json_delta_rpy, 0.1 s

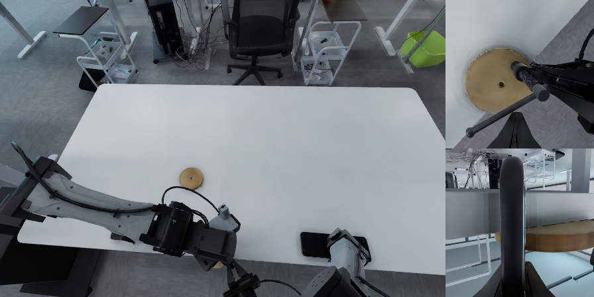R -66 11 33, 83 48 -28, -50 87 2, 13. L -42 55 106, -5 -26 -96, -68 -70 22, 0. Camera -81 1 723, 50 8 -86, 8 -100 -4

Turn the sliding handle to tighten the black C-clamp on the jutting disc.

{"right": {"grip": 0.00}, "left": {"position": {"x": 7.0, "y": -10.4, "z": -2.1}, "rotation": {"roll": 0.8, "pitch": -0.2, "yaw": -0.2}}}
